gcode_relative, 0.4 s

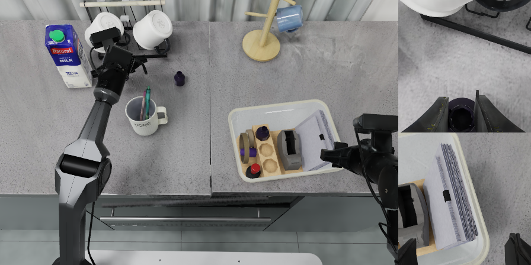R 269 -321 222, 61 -6 -79, -8 -100 1, 60. L 575 244 94, 55 23 -80, 39 -92 1, 17. Camera -3 8 849, 44 0 -90, 1 -100 1

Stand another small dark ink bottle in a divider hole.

T1 G91 G1 X0.0 Y0.0 Z0.0 A0.0 B0.0 C0.0 S58.8
T2 G91 G1 X-7.0 Y-41.8 Z20.0 A-0.3 B-1.2 C-6.5 S0.0
